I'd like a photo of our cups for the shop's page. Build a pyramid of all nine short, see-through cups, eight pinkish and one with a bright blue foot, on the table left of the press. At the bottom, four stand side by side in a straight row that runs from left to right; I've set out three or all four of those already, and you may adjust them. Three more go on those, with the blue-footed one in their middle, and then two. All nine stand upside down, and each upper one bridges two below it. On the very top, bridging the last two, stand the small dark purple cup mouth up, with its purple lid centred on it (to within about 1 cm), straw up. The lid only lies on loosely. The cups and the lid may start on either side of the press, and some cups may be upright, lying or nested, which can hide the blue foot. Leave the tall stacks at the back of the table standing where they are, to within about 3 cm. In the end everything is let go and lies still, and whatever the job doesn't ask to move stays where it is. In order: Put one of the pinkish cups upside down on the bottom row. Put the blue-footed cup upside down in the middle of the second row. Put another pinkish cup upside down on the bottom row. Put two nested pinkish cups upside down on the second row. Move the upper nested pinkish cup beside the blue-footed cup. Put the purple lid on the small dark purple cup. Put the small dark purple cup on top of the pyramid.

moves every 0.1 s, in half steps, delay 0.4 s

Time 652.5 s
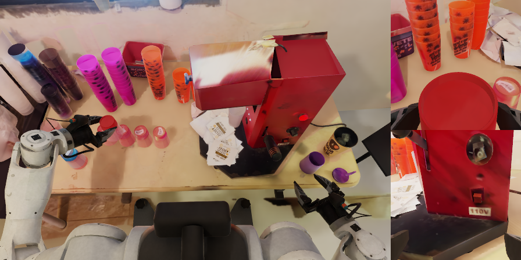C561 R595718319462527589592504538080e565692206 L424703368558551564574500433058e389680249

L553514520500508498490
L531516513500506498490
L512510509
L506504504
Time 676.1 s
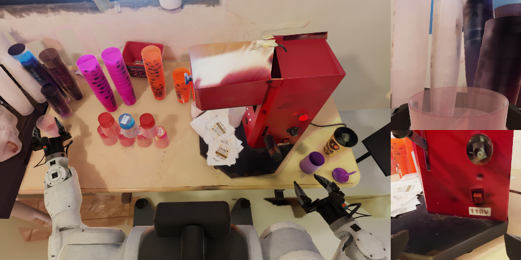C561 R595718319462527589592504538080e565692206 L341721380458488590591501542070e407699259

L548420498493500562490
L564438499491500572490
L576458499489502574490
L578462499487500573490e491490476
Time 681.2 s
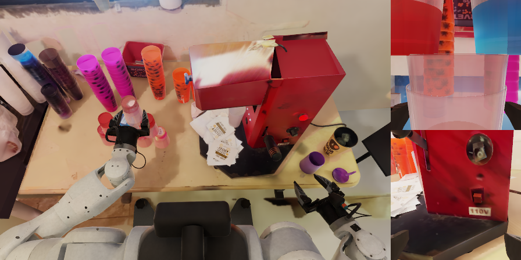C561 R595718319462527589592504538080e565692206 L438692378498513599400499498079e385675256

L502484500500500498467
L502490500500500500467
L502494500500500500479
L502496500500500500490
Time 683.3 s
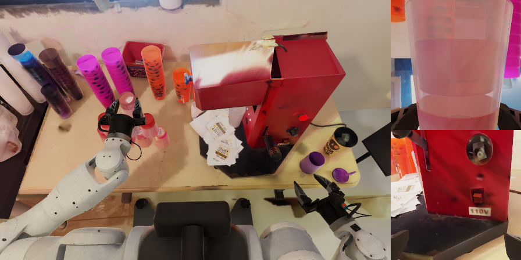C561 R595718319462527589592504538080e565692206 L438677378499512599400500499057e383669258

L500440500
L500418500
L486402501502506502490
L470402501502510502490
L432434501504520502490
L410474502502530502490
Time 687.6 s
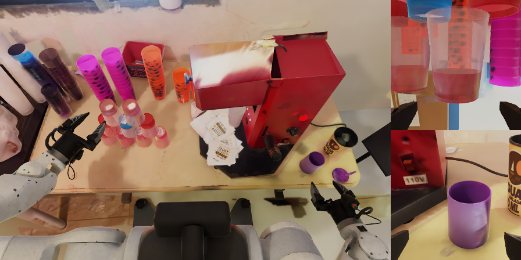C561 R623733319495541591600503504080e567695210 L406684359550510586413501550074e379622253

R569536525494512498500 L402496458492522510500
R543524524496506498500 L431488473492512510500
R525514523500504498500 L455490484494502510500
R509506516 L482492491496502506500
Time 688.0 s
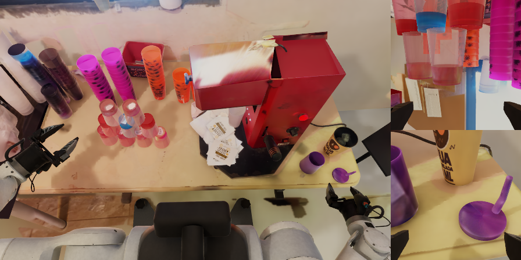C561 R641744320512548587599501486080e572698217 L388685348563510577423500564079e378626251

R502502506 L492496500
L498496502
hold
hold
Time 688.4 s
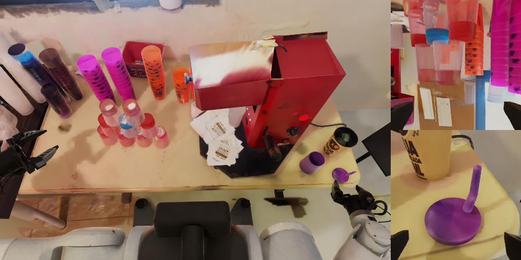C561 R649749324517550585598500481080e577699223 L376684342569519570428500570079e377630251

R500504510
R499508516
R501516532
R504522542
R506520544
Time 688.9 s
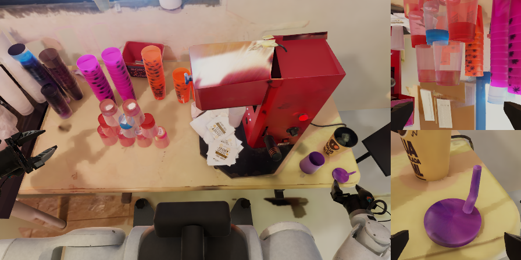C561 R649749325517550585598500480080e577700224 L376684342569519570429500570079e377630252

R508516538
R507510528
R503506520
R504502510500500500475
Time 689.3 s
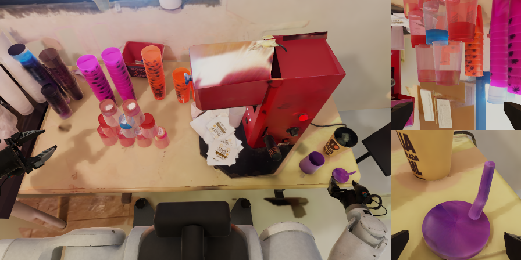C561 R649753330517550585598500481080e578701228 L376684342569519570429500570079e377630252

R502502504500500500475
R500500502500500500486
R500500502500500500491
R500500502500500500491
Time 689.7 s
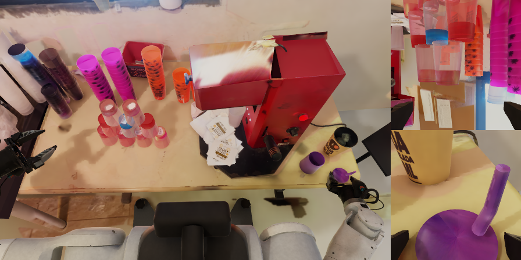C561 R650755335517550585598500481069e580702233 L376684342569519570429500570079e377630251

R500500500500500500491
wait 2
R500488500
R500476500
R494448500500496500490
R484430499500494500490
R468408503500482498490
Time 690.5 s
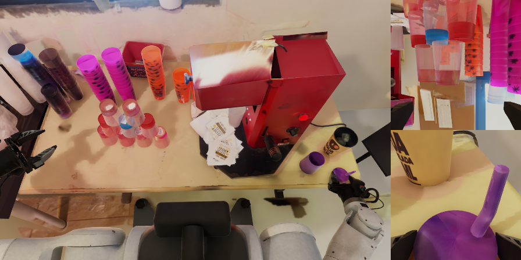C561 R650755336517550585598500481065e581701232 L376684342569519570429500570079e377630251

R452398502500472500490
R442404507500456498490
R431418515500444496490
R427452527498446496490
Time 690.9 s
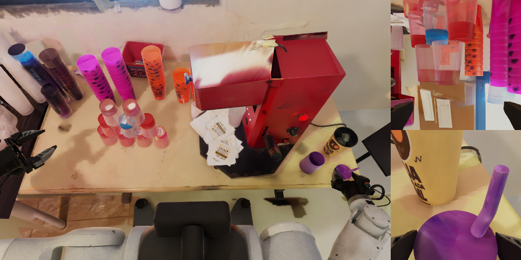C561 R648744336513550586599500485065e582699230 L376684342569519570429500570079e377630251

R424476535498452498490
R430500533500464500490
R447506532502476498490
R463512520500486500490
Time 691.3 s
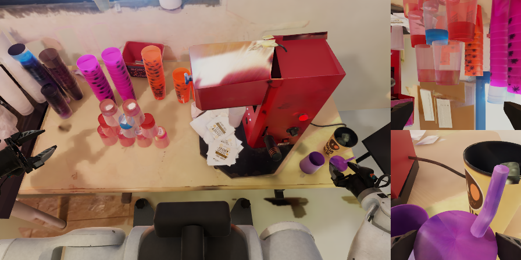C561 R632726339481550585598500522065e590692227 L376684342569519570429500570079e377630251

R479510513500492500490
R492506506
hold
hold
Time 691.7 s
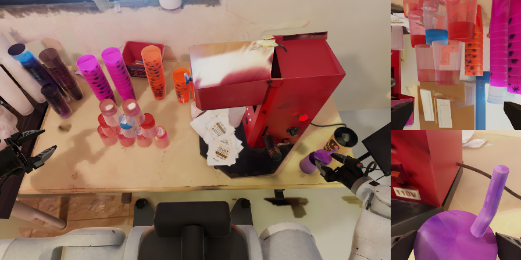C561 R620727345465550579591500541065e595690231 L376684342569519570429500570079e377630251

hold
R500508500
R502516498
R502520496
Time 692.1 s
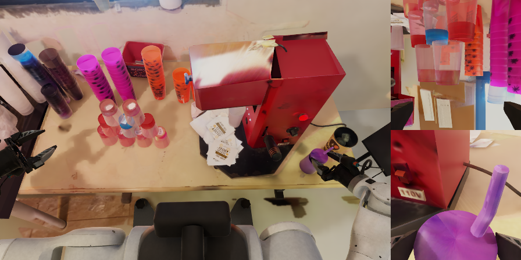C561 R619728346464550579591500542065e595690232 L376684342569519570429500570079e377630251

R500520498
R500514498
R500510500
R500506500502500500515
R500504500502500502515
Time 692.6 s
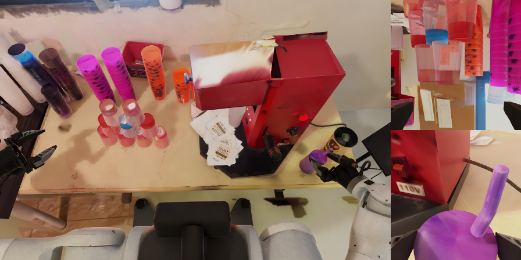C561 R619731345464550578591500542065e595690232 L376684342569519570429500570079e377630251

R500502500500502502511
hold
hold
hold
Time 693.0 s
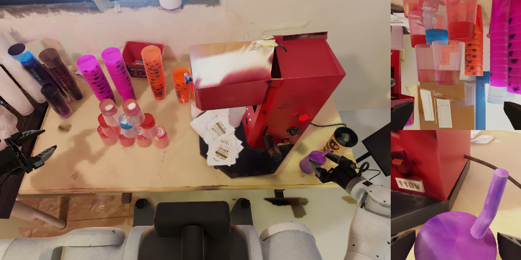C561 R619733345463550579591499542077e595691233 L376684342569519570429500570079e377630251

hold
R498504500504500502500
R498506502510500504500
R498516504520500509500
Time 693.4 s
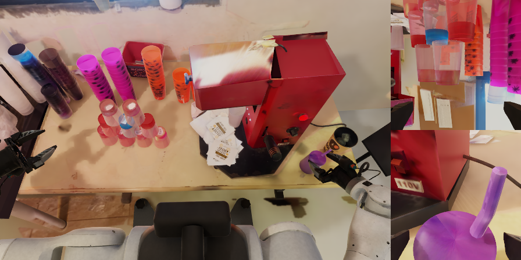C561 R619733345464550579591500542079e594691233 L376684342569519570429500570079e377630251

R496520506527500513500
R494530508535502520500
R493532512541502522500
R495532514537502522500
R497524516533502519500
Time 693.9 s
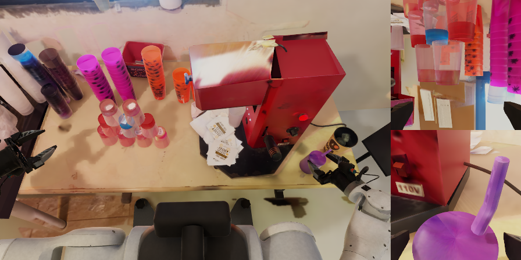C561 R619735346461537584590498543079e592694236 L376684342569519570429500570079e377630251

R499512514523502513500
R501506514514502509500
R502500510508500504477
R502500506502500502477e512492503
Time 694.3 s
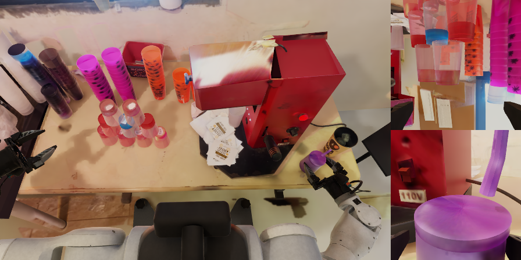C561 R617741347457507590590499543079e588700245 L376684342569519570429500570079e377630251

R502498504500500500487e512492493
R502502496498500498491
R504498498500500498491
R502498500500500498491
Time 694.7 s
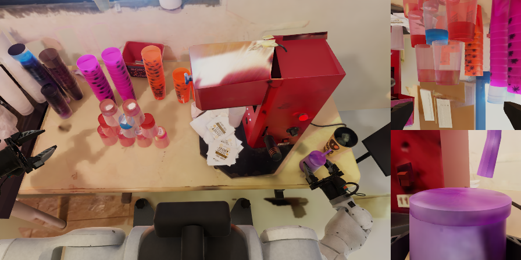C561 R617742349458499591591501542066e588700252 L376684342569519570429500570079e377630251

hold
hold
hold
hold
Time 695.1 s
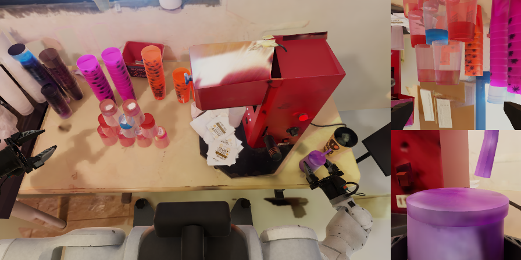C561 R617742348458500591591500542066e589700251 L376684342569519570429500570079e377630251

R500488500
R500478500
R498456498
R496438498
R494414496500494500490
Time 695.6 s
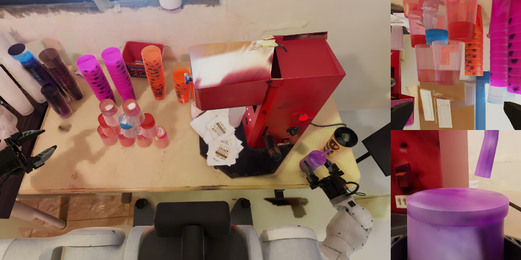C561 R617741349458500591591500542066e589700250 L376684342569519570429500570079e377630251

R490400496500492500490e522472447
R490388498500490498490e528466451
R482390495498486496490
R478390497500486498490
